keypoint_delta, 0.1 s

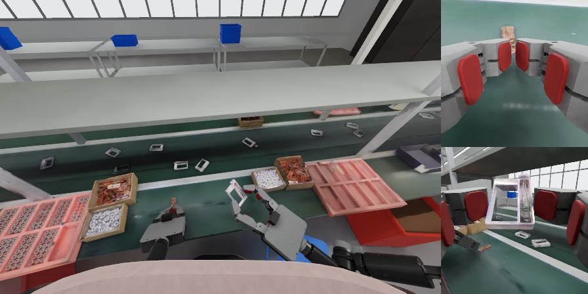R 71 557 267, -78 -16 60, 61 2 80, 33. L -230 773 289, -15 71 69, 98 1 21, 16. Base. Camera 813, 1 73 68, 100 -1 0

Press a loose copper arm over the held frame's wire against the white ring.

R500500500506500507495500493 L500501500499501499499501499 B500500500
